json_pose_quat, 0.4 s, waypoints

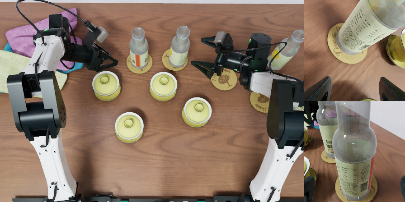R 483 -127 111, 40 90 -20, 91 -41 -3, 90. L 472 169 84, 16 -80 -58, -72 -50 48, 52. Camera 23 45 913, 34 -2 -94, 0 -100 2
{"right": {"position": [0.483, -0.127, 0.111], "rotation": [0.352, -0.654, -0.413, -0.527], "gripper": 0.090}, "left": {"position": [0.472, 0.169, 0.084], "rotation": [0.387, 0.829, -0.320, 0.247], "gripper": 0.052}}

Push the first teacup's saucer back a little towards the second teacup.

{"right": {"position": [0.482, -0.127, 0.110], "rotation": [0.349, -0.657, -0.413, -0.526], "gripper": 0.091}, "left": {"position": [0.484, 0.174, 0.081], "rotation": [0.406, 0.812, -0.331, 0.257]}}
